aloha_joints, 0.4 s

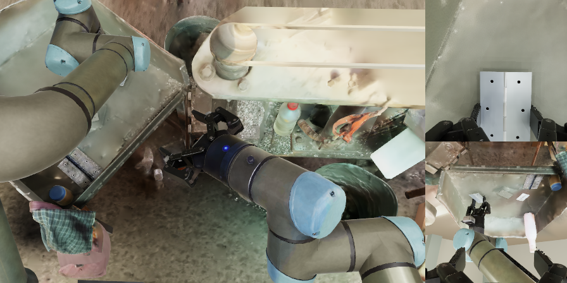R joints 96 -121 141 -161 -51 -27, 339 78 351, 53 69 -50, -79 61 0, 88. L joints 85 -54 93 -128 -90 -82, 660 341 13, -1 -1 -100, -98 20 1, 63. Camera 80 -1 990, 36 2 -93, 3 -100 -1
[1.491, -0.949, 1.615, -2.239, -1.579, -1.431, 0.72, 1.667, -2.115, 2.469, -2.809, -0.895, -0.474, 1.00]

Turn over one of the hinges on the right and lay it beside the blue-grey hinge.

[1.634, -1.123, 1.610, -1.932, -1.773, -1.079, 0.51, 2.066, -1.620, 2.315, -3.285, -1.219, -0.205, 1.00]
